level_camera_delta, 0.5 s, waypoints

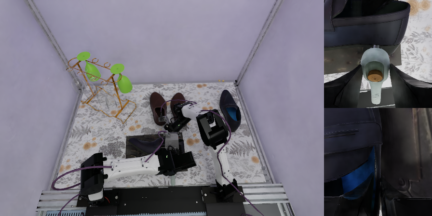R 30 931 390, -70 53 -49, 16 77 61, 9. L 46 843 283, 8 74 66, 100 -9 -2, 42. Camera 973, 0 83 56, 100 0 0

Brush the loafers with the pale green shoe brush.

R502504495500498496491 L554512526509495492458
